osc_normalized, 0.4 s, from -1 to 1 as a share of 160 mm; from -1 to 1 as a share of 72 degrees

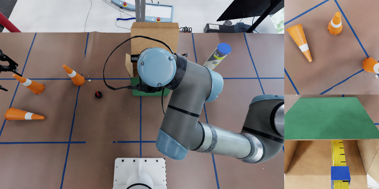R 528 -43 335, 65 -2 -76, 2 100 0, 23. L 426 491 324, 0 0 -100, 86 -51 0, 68. Camera 188 -8 796, 35 -1 -94, -2 -100 1

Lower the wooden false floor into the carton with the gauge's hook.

[0.001, -0.004, -0.256, 0.000, 0.000, 0.000, 1.00, 0.000, 0.000, 0.000, 0.000, 0.000, 0.000, -0.55]
